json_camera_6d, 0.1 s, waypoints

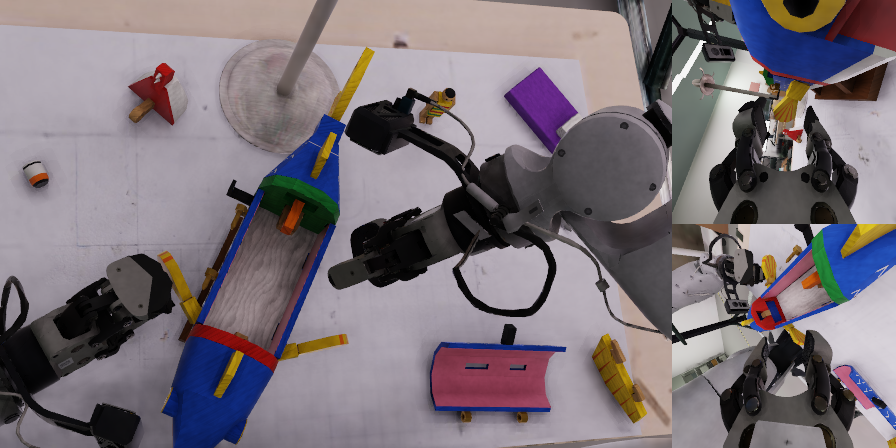R 13 40 711, -81 36 47, 41 -24 88, 49. L -167 63 746, 82 -45 35, -14 44 89, 48. Camera 852, 27 -27 -92
{"right": {"position": [0.013, 0.040, 0.711], "rotation": [-0.428, -0.902, -0.051, 0.409, -0.243, 0.880], "gripper": 0.049}, "left": {"position": [-0.167, 0.063, 0.746], "rotation": [0.557, 0.777, -0.293, -0.140, 0.435, 0.889], "gripper": 0.048}}

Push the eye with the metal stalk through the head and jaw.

{"right": {"position": [0.040, 0.027, 0.730], "rotation": [-0.431, -0.901, -0.046, 0.417, -0.244, 0.875], "gripper": 0.045}, "left": {"position": [-0.178, 0.065, 0.742], "rotation": [0.563, 0.775, -0.285, -0.144, 0.432, 0.890], "gripper": 0.049}}
